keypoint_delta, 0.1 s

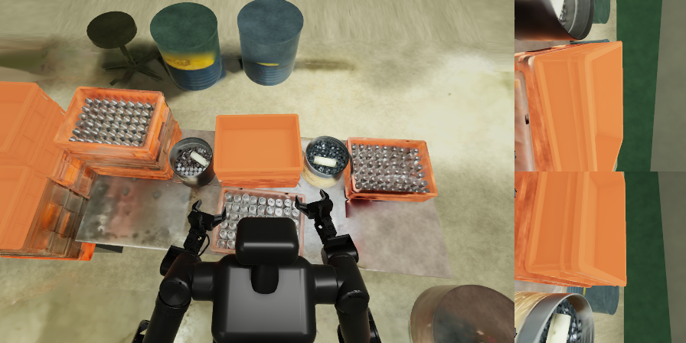R 219 1096 384, -27 26 93, 96 6 26, 107. L -186 1096 335, 30 26 92, 95 -6 -30, 107. Camera 1315, 0 92 40, 100 0 0

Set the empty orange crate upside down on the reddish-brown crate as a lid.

R494507516482493484475501505 L498506535515490485523497504
